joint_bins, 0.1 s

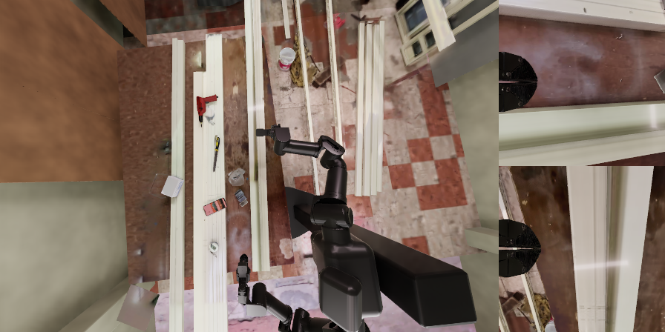R joints 40 -49 -41 -102 2 78 40, 114 -739 108, -4 -36 -93, -9 -93 37, 0. L joints -30 32 -44 -104 -31 41 -85, 414 102 107, -5 -34 -94, -99 10 1, 0. Camera 318 -407 1231, -1 -8 -100, -99 12 0

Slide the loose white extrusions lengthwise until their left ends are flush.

128 128 128 128 128 128 128 0 128 128 128 128 128 128 128 0
